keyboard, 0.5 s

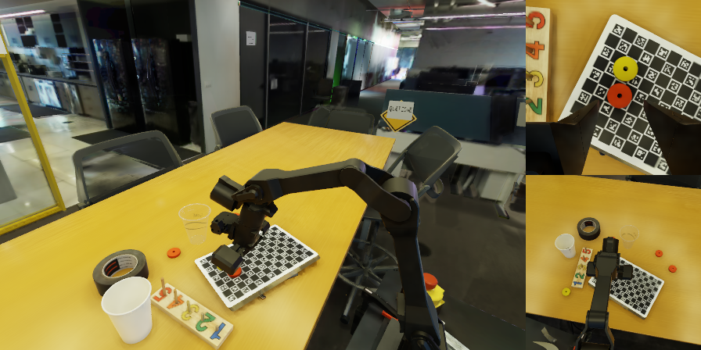R -54 480 504, -25 96 12, 45 1 89, 52. Camera 542, 1 42 91, 100 -3 0

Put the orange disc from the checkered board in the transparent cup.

> a4 f27 w2 x1
